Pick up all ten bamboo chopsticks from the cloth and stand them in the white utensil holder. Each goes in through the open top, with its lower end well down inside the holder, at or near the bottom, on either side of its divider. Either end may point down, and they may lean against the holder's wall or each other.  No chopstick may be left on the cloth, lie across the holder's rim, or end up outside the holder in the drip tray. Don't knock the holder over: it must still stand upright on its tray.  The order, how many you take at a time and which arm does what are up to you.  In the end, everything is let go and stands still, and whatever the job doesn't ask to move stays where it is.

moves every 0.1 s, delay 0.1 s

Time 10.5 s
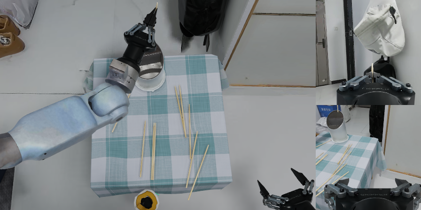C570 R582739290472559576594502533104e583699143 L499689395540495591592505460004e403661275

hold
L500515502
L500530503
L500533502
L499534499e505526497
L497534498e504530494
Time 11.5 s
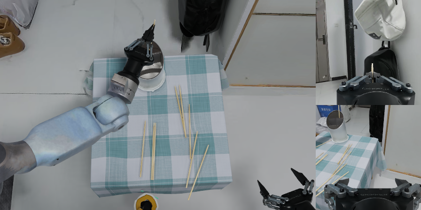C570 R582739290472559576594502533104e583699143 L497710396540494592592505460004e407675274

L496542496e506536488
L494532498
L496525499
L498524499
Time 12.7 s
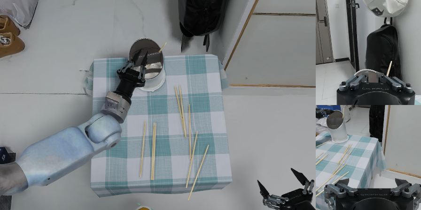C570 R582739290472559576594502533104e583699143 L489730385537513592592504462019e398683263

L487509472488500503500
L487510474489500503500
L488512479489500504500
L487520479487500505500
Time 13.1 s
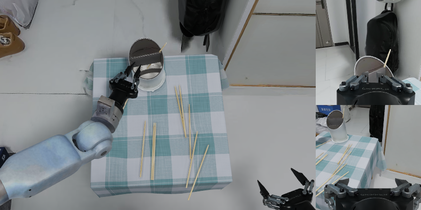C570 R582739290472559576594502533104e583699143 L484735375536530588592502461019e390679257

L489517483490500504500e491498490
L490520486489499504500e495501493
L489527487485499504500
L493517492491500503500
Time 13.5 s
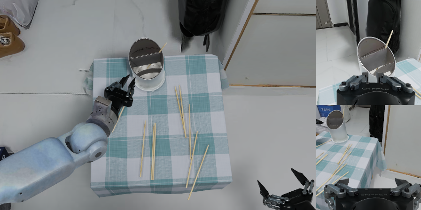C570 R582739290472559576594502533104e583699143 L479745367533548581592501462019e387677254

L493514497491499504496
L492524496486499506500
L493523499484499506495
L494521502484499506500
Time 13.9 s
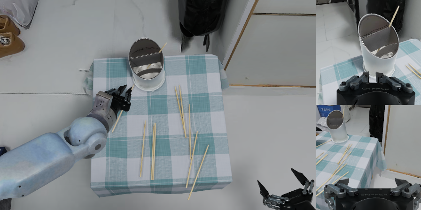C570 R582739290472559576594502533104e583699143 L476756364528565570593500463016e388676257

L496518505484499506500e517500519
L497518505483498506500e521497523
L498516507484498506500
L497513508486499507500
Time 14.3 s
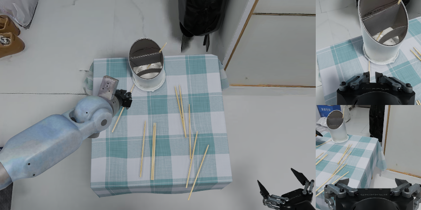C570 R582739290472559576594502533104e583699143 L475765363522583551593498464015e395675265

L497509506491499505500
L497507506492499504500e518482520
L498509503490499504500e522473524
L497505507492500505500
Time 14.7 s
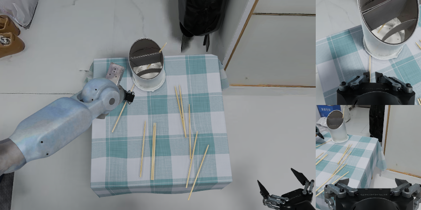C570 R582739290472559576594502533104e583699143 L475770364516592536594497465015e403671273

L496503506495500504500
L495504504495499504500
L497505503493499503500
L498505505493500504500
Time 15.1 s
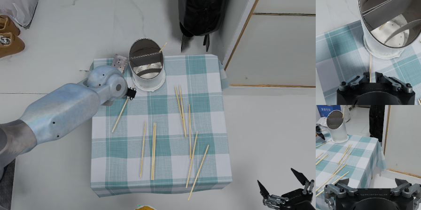C570 R582739290472559576594502533104e583699143 L475773365513596526594497466014e413660281

L494504507494500505500
L493501506497500504500e526478511
L492499506500500503500
L495500502
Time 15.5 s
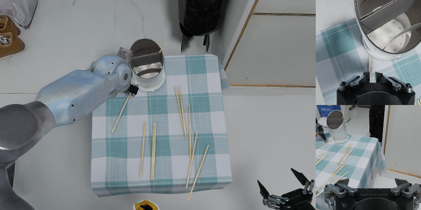C570 R582739290472559576594502533104e583699143 L475774366509598519594498467014e425650288

hold
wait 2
L501506500
L502512500
L501516499
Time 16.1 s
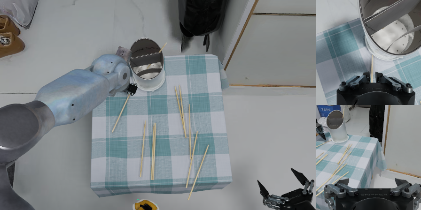C570 R582739290472559576594502533104e583699143 L474774367509598520594498467014e425650288

L499518498e511501503
L499513499e512496504
L497507500
L497503500501501501486
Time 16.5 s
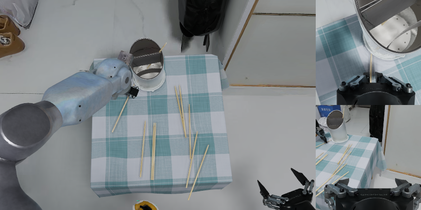C570 R582739290472559576594502533104e583699143 L475780366509598519594498466014e429651289

L498502499500501500486
L499502498500500500493
L499502499e508493502
L497488498506500499500e491479497
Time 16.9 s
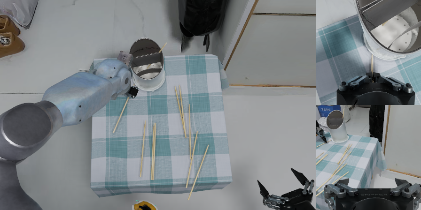C570 R582739290472559576594502533104e583699143 L475780367509597520594498466004e428650289

L494474499513501498500
L495465496515500495497
L497461495516500495497
L499460494517500495497
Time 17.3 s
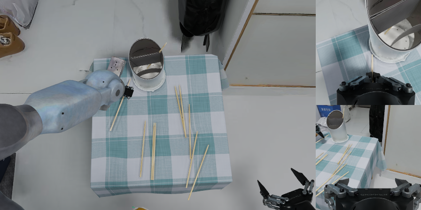C570 R582739290472559576594502533104e583699143 L472769368512591539595501468004e419641285

L500460494517501495497
L498461494516501495497e462494477
L498460496517500495497e463500476
L501458498517499494497
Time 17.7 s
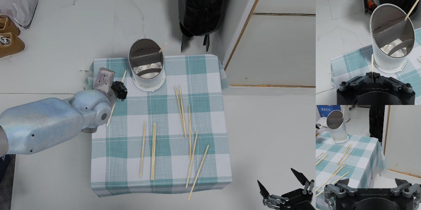C570 R582739290472559576594502533104e583699143 L469752368517578561595504468004e405635276

L504458498516500494497
L504454503517500494497
L504455505518500495497e480506484
L511456510518500495497e488511491
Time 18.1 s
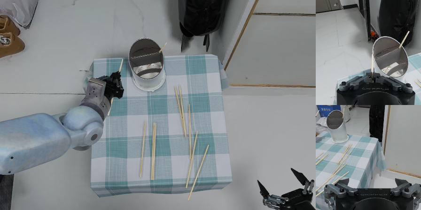C570 R582739290472559576594502533104e583699143 L470734370521558579595506470004e396635270

L518457515517500494497
L527460521517500494497
L531464526517500495497
L533469527517500495497e521522520
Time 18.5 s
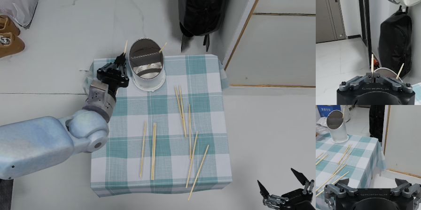C570 R582739290472559576594502533104e583699143 L477716377524534591596506472004e396639270

L531470529518499495497e522527519
L530474527517499494497
L530474527518499495497
L527474526518499495497
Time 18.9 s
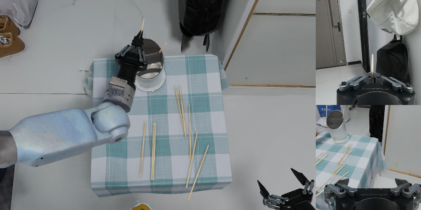C570 R582739290472559576594502533104e583699143 L490702388525507597596507475004e406647278

L526476524517499495497e525539511
L513487515510499497497e510531503
L500500506
L497500501
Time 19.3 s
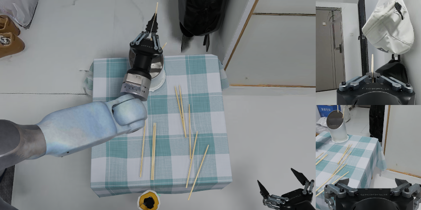C570 R582739290472559576594502533104e583699143 L498695395524488596597507476004e415658283

L499498500
hold
hold
hold
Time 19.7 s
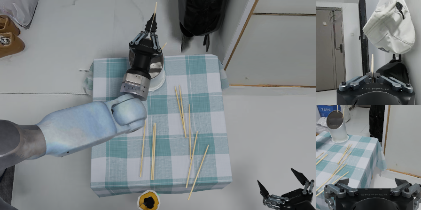C570 R582739290472559576594502533104e583699143 L498695396524488596597507477004e415658283

hold
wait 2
L499515501
L498530502499500500497
L498532501e499530494
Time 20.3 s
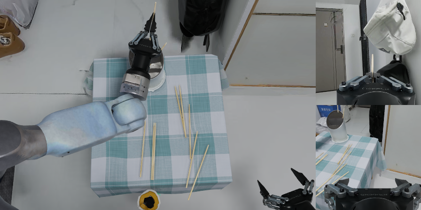C570 R582739290472559576594502533104e583699143 L497697396524487596597506477004e415660283

L498532499e497536491
L494535499
L494541498
L498530498e501530490
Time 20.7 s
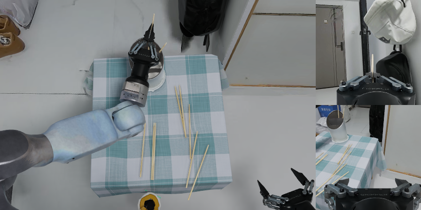C570 R582739290472559576594502533104e583699143 L496710396524488596597506477004e416672280

L498531497e499534487
L493535499
L493541498
L497529498e504528488
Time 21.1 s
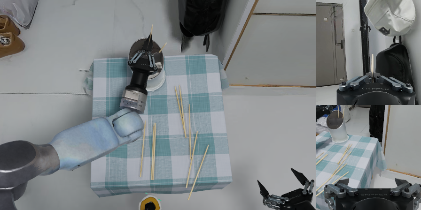C570 R582739290472559576594502533104e583699143 L495722395524488596597506477004e417683277

L497527498e503529485
L493529499
L495522499499499500517
L501511499499499501517e502515491
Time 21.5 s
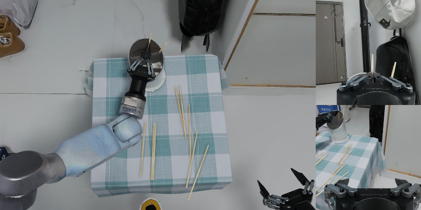C570 R582739290472559576594502533104e583699143 L493733394524488596597506477005e418692272

L499502490496499501514e486508487
L493501480491498500500
L493499470488499500500
L498498464486500500500
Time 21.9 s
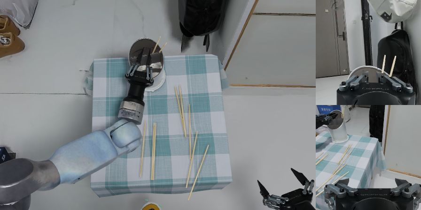C570 R582739290472559576594502533104e583699143 L491736389521497598598507479019e413694268

L500497467488500500500e473493485
L501500467488500500500e477498484
L499506464486499500500
L499508465487499501500
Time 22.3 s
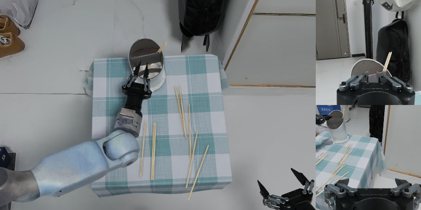C570 R582739290472559576594502533104e583699143 L489736376519516597598504480019e402690263

L502509466487499501500
L501513466486499501500
L502510471488500500500e491503489
L502513472487499500500e494505490
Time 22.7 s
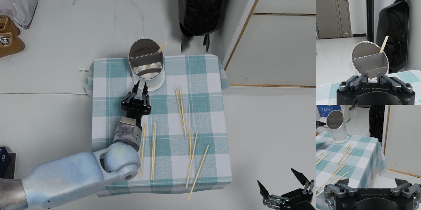C570 R582739290472559576594502533104e583699143 L488742363517535592598502482019e397688259

L501520470484498501500
L503515476488499501500
L502515479487499501496
L501522475482498502500
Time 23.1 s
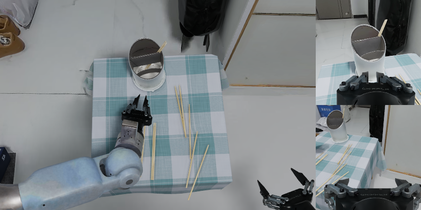C570 R582739290472559576594502533104e583699143 L488749353514553584599500484019e396689257

L503521477481498502495
L505518482482498501500e509508503
L503518486482498501500e511508504
L502520487481497501500
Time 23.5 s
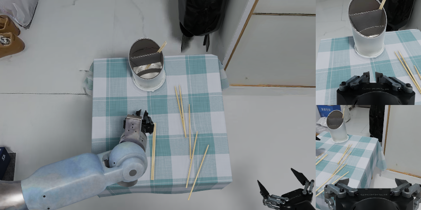C570 R582739290472559576594502533104e583699143 L488759343510574566599498488015e399690259

L501518490481497502500
L501514495483498502500
L500507500490499501500
L499506501490498501500
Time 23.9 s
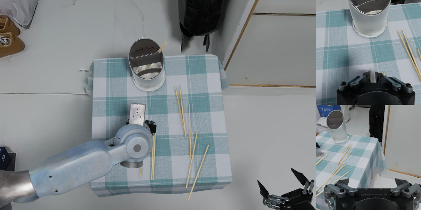C570 R582739290472559576594502533104e583699143 L488767338506589545600497491014e404691264

L501509497488498502500e511487517
L501506501490498501500e511483519
L498504502494499502500
L498506501493500502500
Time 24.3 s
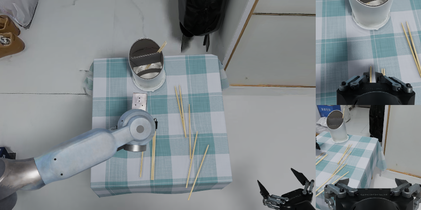C570 R582739290472559576594502533104e583699143 L489770337504595532600497495014e408687269

L501507497491500501500e510484515
L500506500491498501500e510479517
L498505502492499502500
L499504502495500501500
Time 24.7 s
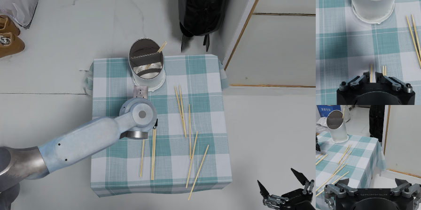C570 R582739290472559576594502533104e583699143 L489773336503598520600498496014e411682274

L498502501e503489507
Le502489505
hold
hold
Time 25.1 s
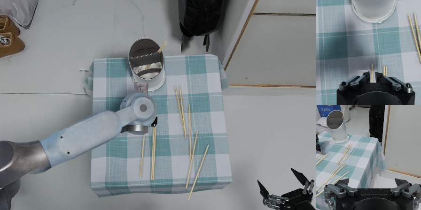C570 R582739290472559576594502533104e583699143 L488773336502599517600498496014e412679276

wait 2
L501507497
L502513496
L501516497e505497504
L500517497e506495505
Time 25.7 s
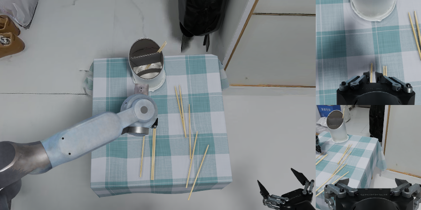C570 R582739290472559576594502533104e583699143 L489776335503599517600498496014e413679276

L497510501
L498505502
L499502501500500501486
L499502500499500501486
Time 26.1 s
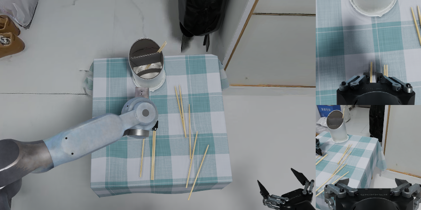C570 R582739290472559576594502533104e583699143 L489780335503599517600498496011e413678277

L500501500500500500493e503490505
Le502488505
L499488501506502500500
L500474501512503498500
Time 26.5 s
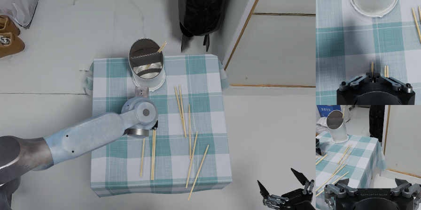C570 R582739290472559576594502533104e583699143 L489779336502598518600498496004e413675278

L502461503516504496497
L503456504518505496497
L506455507518506496497
L506456509517506495497e478496485
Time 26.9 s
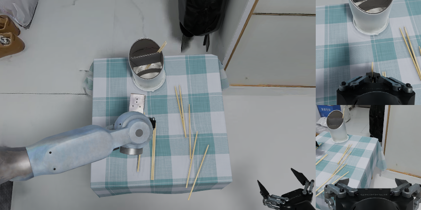C570 R582739290472559576594502533104e583699143 L488764339507591540600497491004e404671273

L505456514518505495497e480499485
L507457516518504495497
L508458518517505495497
L507457522517505495497
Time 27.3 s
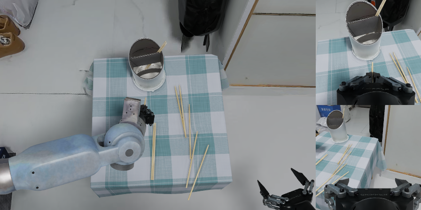C570 R582739290472559576594502533104e583699143 L490746346515577562598495483004e396670268

L505457528517504496497e491501491
L507458530518504496497e493504492
L507460532517504495497
L506462533517504496497
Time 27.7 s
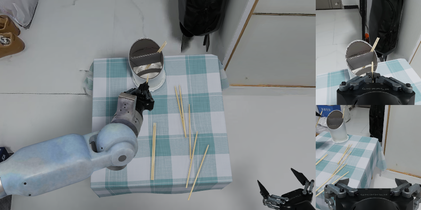C570 R582739290472559576594502533104e583699143 L492728358523557579597496475004e393670265

L505460539518504496497
L505461540518504496497e501505499
L504462541518504496497e504509501
L506465539517504496497
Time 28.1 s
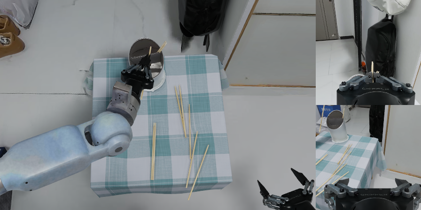C570 R582739290472559576594502533104e583699143 L495710374530533590595498469004e393670265

L505466540517504496497
L506466539518504496497
L504468537518504497497
L504471534517504497497e516514508
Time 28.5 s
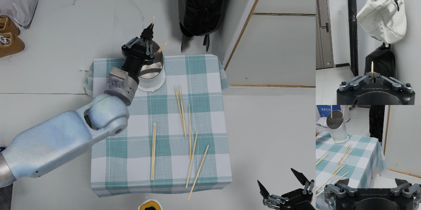C570 R582739290472559576594502533104e583699143 L497694389537506593593502463004e397673267

L501485520509502498497e510512503
L498499507
hold
L503499499
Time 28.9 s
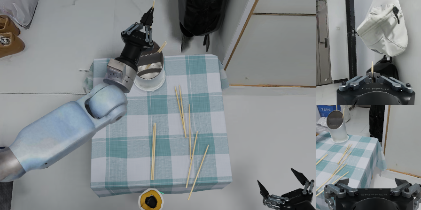C570 R582739290472559576594502533104e583699143 L497689396539495592592505462004e400676269

L503499499
L503500499
L502500499
hold
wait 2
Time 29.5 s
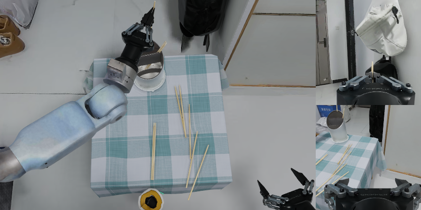C570 R582739290472559576594502533104e583699143 L498689396539495592592504461004e400677269

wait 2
L498515499
L496529498501500500497
L496533497
L497535497
L497534498
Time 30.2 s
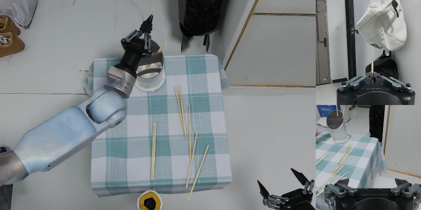C570 R582739290472559576594502533104e583699143 L496697395539494592592505461004e401680268

L496541497e506524491
L496533497e504521492
L495531498
L495531499
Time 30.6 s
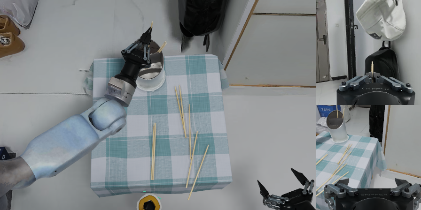C570 R582739290472559576594502533104e583699143 L495710394540494592592505461004e403687266

L495539498
L496533498
L497528498e507518492
L497528498e508521490
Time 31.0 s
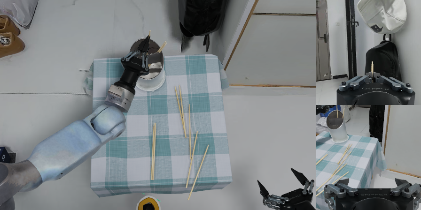C570 R582739290472559576594502533104e583699143 L494722393540494592592505461004e406692265

L495523499499499500517
L496513500499499501517
L496500491497499501513
L493497482493498501500
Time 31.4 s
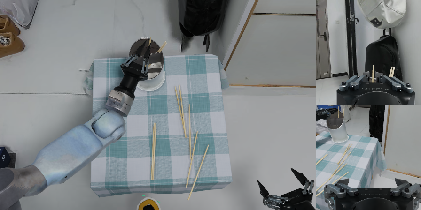C570 R582739290472559576594502533104e583699143 L493729392539496592592505461017e407696262

L494500471490498501500
L498502465489498502500
L501503462488498502500e479498480
L504508462488499501500e485503481
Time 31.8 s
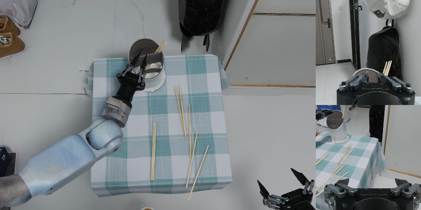C570 R582739290472559576594502533104e583699143 L489731382535511593594503465019e398693257

L504512464488498500500
L504515465488497502500
L504509476493499501500
L506511477492499501500
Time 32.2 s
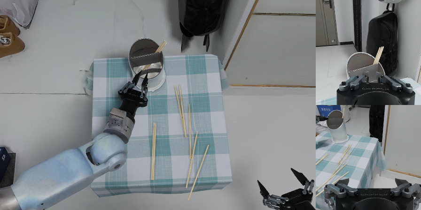C570 R582739290472559576594502533104e583699143 L491736368531527591595499468019e394693252

L502520473488497502500
L507518469488498502500e501510491
L507519470487497502500e504513492
L507522471485496502500
